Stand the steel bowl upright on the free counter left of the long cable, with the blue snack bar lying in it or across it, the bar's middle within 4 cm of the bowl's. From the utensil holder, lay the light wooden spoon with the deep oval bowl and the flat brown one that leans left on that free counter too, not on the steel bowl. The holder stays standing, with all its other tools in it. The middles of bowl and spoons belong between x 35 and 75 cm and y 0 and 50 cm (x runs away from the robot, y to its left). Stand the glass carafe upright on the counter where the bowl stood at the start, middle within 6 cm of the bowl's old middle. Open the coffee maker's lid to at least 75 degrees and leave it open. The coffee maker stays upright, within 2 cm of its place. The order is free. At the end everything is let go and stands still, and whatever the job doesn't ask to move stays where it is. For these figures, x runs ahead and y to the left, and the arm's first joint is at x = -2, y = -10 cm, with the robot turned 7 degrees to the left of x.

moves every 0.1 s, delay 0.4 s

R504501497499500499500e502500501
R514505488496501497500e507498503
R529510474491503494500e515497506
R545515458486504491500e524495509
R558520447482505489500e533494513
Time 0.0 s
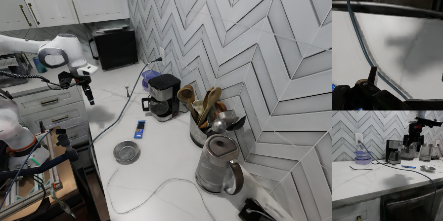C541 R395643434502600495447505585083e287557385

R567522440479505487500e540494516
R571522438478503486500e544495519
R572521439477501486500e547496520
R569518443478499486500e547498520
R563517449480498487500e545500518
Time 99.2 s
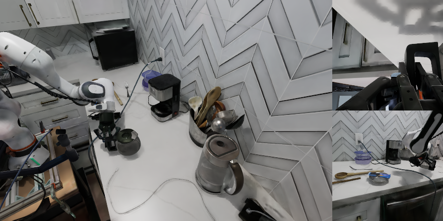C541 R427672377512564424599500516012e326559403

R504503495
R505502495
R505501496
R505500496
R505500495
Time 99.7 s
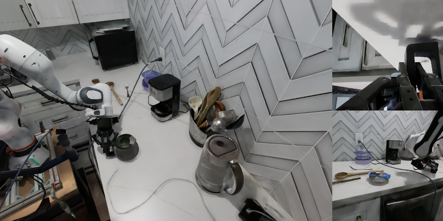C541 R425677374513565425598501517012e326559402

R505500496
R505500497499500500514
R504500499499500500511
R503500500500500500511
R501501501
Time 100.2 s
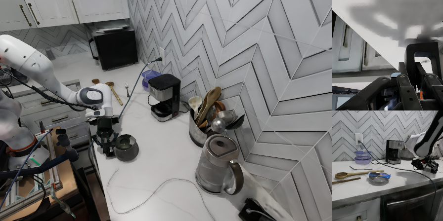C541 R425677373513565425599500517012e327559402

R498503500
R497503500
R497503500
R498502501
R498501501
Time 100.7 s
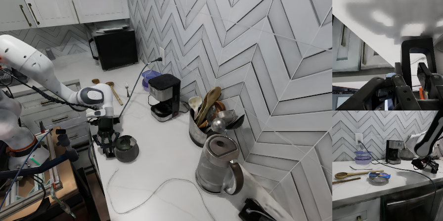C541 R427676373513564425599499517023e327559402

hold
hold
R497494508
R496488515
R495479524
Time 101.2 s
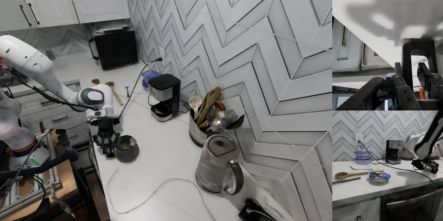C541 R426677373513564424599500517023e327559402

R493471530
R495457532
R497446531
R500437527
R502432523
R501440519
R500449516
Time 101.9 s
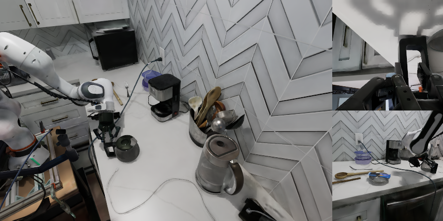C541 R427671381513565425599499516023e325558403

R497468511
R495482506
R494492503499500503500
R493495502498500503500
R494496503
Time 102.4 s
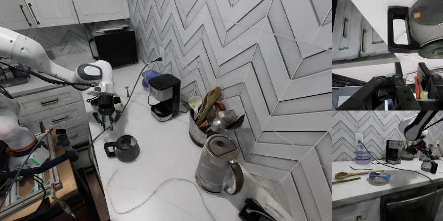C541 R429650388514565425599498516023e318556402

R494496503
R496496503
R497497502
R499497501
hold
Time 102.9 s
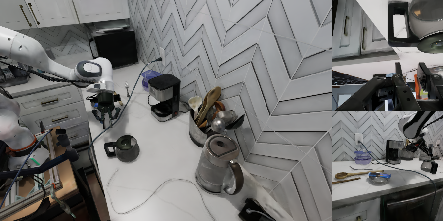C541 R429648389513564425599499516023e317556401

hold
hold
hold
hold
R501501501501499500500e498500499
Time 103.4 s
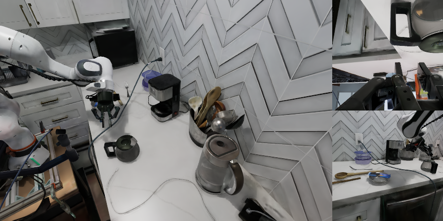C541 R428647389512564424599501516023e317556402

R506501505503495501500e497499498
R513502512505489502500e496499498
R522502520508483503500e494499497
R530501528511476503500e492498496
R536499534512471504500e490498495
R540494539511465503500e489498495
R541488544510461502500e488498495
R541482548508458500500e487498495
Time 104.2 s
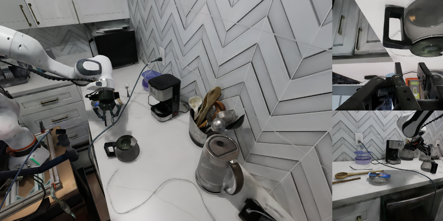C541 R432647393518567428596503527023e317556401

R538475551506456498500e486498495
R534469552504455496500e485498495
R529464551501456494500e484498496
R523460549499457491500e484498496
R517459545497460489500e485498497
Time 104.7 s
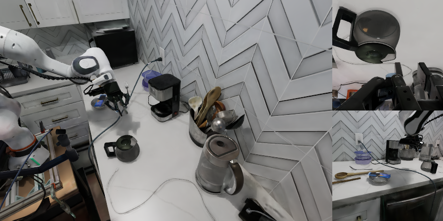C541 R448642410543576452574500567023e314556400

R511460540496463488500e485499497
R506463535495468488500e487499498
R502468528495473489500e488499499
R499475522496479491500e490499499
R497485514497486494500e493500500
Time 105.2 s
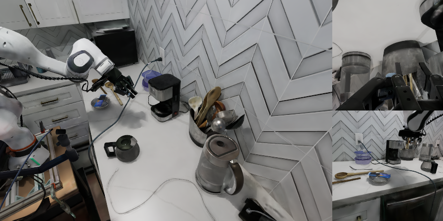C541 R460626430569571484527495596023e310555399

R496495507498491497500e495500500
R496502503499495498500
R496505501500497499500
R496506500
R496505499
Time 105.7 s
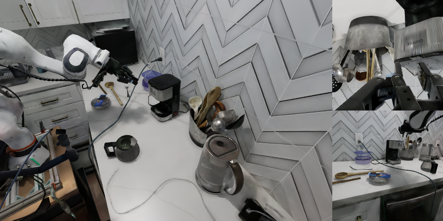C541 R462613440579561501499500600023e307555398

R496505499
R497504499
R497503499
R498501500
hold
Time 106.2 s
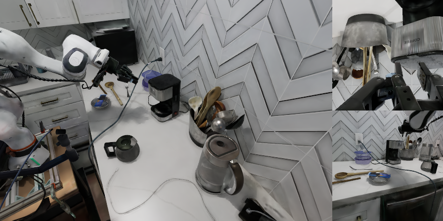C541 R462613441580561503496501600023e307555398

hold
hold
hold
hold
hold
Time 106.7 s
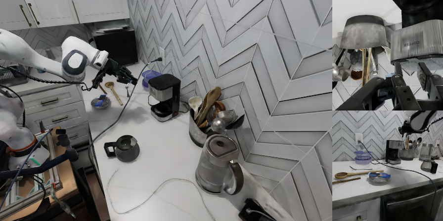C541 R461614441580560504495500600023e306555398

R508509500500500500494
R514517501500500500494
R523529502501500500489
R531537505502500500493
R537541507503500500487
R542541509503500500492
R543533513503500500492
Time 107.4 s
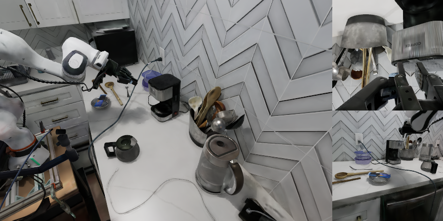C541 R462616440580560503494502600016e308555399

R543525517503501500500
R537510518503501500500
R532499518503501499500
R523490513
R516485509
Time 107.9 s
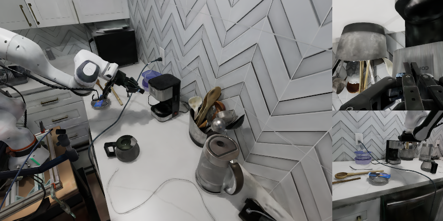C541 R470630440579561504493503600001e320557401

R511482505
R509482503
R508480502
R506478502
R509472505
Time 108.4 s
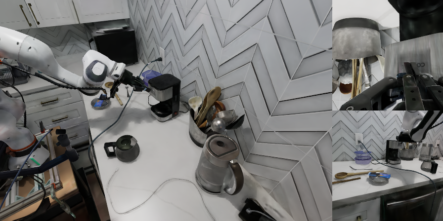C541 R477629445580560506493500600000e327559402

R512468508
R516465511
R519464514
R523464518
R527466521
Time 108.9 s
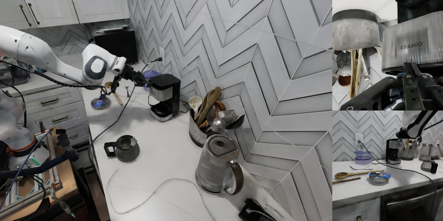C541 R480621446580559506493499600000e327559402

R532471525
R537476528
R541481532
R543484534
R535492527
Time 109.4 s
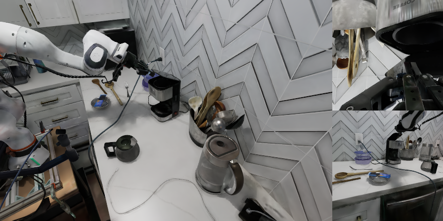C541 R485606449581559505494500600000e327559403

R534495527
R532497525
R530497525
R524500522
R521502521
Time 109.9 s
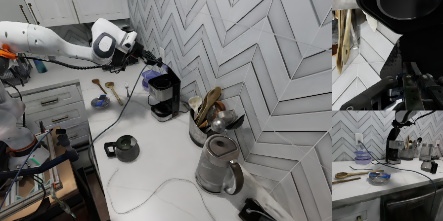C541 R495598457581558504494501600000e337563406

R519504519
R518504519501500503500
R516505518500500503500
R515505517500500503500
R513506517500500503500
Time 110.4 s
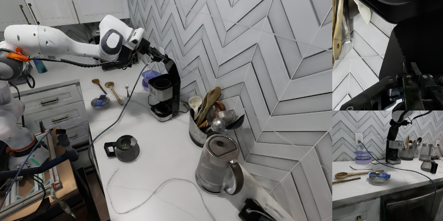C541 R502595462581558504494501600000e344568408

R512506516501500503500
R510507515501500503500
R509507514500499503500
R507507513500499503500
R505507512500500503500
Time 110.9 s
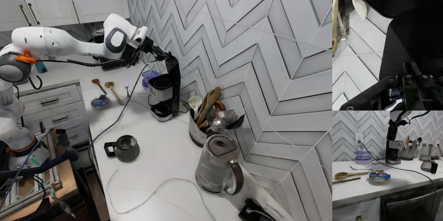C541 R506595464581558504495501600000e349571410

R504507511500500503500
R503508510500500503500
R502508510500500503500
R502508510500500503500
R502507509
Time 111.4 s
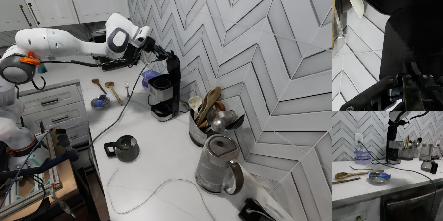C541 R508594466581558504494501600000e351573411

R502504506
R503502501
R502500498
R501499497
R499499498
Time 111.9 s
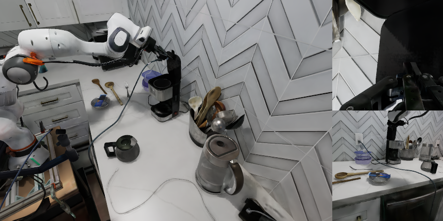C541 R508596468580560505494500600000e352574412

hold
hold
hold
hold
hold
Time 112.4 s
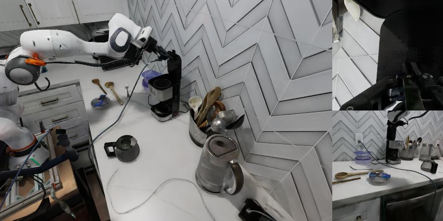C541 R509596468580560505494500600000e353575413

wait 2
R490499493500500500514
R482498486500500500513
R471496478500500500529
R462494471501500500519
R456494467501500500536
R453496466501499500528
R461499474501499500518
R464501477500499500527
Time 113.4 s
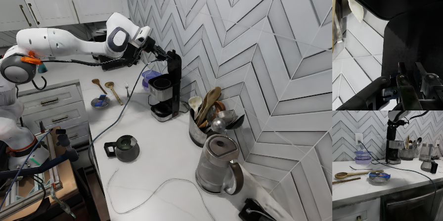C541 R506596466580560504495501600018e350572411

R468502481500498499519
R471502483500498499517
R476502485500498499508
R479501487500498499514
R482500490501498499515
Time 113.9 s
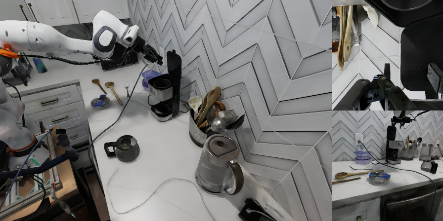C541 R495593456579561503496500600055e337563406

R484500492501498499514
R486500492
R488499493
R489499493
R489499494
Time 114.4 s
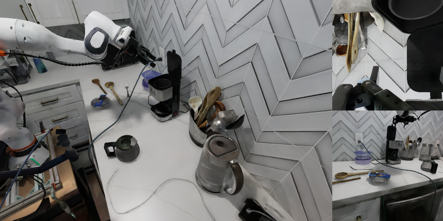C541 R488593451579562504495500600081e329560404

R492499495
R494499497
R496499499
R497500500
R498500500
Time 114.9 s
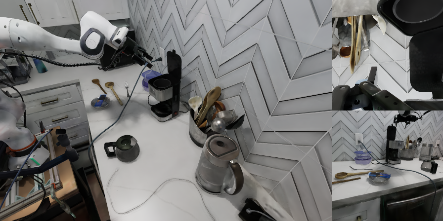C541 R484593449578562504495500600083e325558404

hold
hold
R498499501
R499499502
R500499502
